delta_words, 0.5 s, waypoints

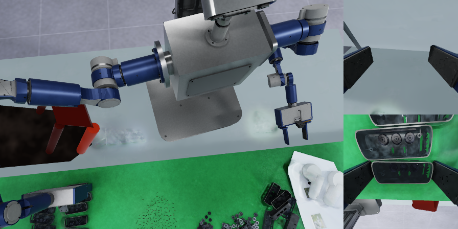R -353 756 -127, 1 100 0, -99 1 -12, 86. L 611 945 72, 23 40 -89, -97 2 -25, 86. Base. Camera 773, 0 98 20, 100 0 0

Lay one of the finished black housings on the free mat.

R down 1 tipaway 0 close 18 L right 0 B500500500
